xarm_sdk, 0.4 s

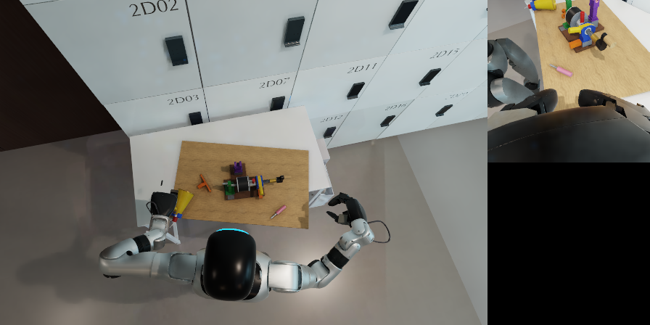R 238 -316 157, 15 80 -58, 97 -22 -6, 22, tips -27 71 135, -27 99 127, -55 42 57. L 214 255 94, 12 -4 -99, 96 -24 13, 22, tips 26 67 128, 30 98 126, 56 43 50. Camera -14 -21 1181, 36 2 -93, 8 -100 1
right.set_servo_cartesian([237.5, -316.1, 156.8, -173.6, -54.6, 71.9])
right.set_gripper_position(197)
right.move_thumb(-26.5, 70.6, 134.6)
right.move_index(-26.6, 98.8, 126.6)
right.move_middle(-55.4, 41.8, 56.7)
left.set_servo_cartesian([214.2, 254.9, 94.2, 172.7, 0.8, 75.9])
left.set_gripper_position(194)
left.move_thumb(25.6, 66.6, 127.6)
left.move_index(30.5, 97.7, 126.2)
left.move_middle(56.3, 42.6, 50.0)

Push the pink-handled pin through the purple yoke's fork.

right.set_servo_cartesian([237.6, -316.3, 157.0, -173.6, -54.6, 71.8])
right.set_gripper_position(253)
right.move_thumb(-26.4, 71.5, 134.4)
right.move_index(-26.5, 98.5, 126.5)
left.set_servo_cartesian([215.6, 254.8, 80.8, 172.7, 0.8, 75.3])
left.set_gripper_position(246)
left.move_thumb(25.5, 66.9, 127.6)
left.move_index(30.2, 96.9, 126.0)
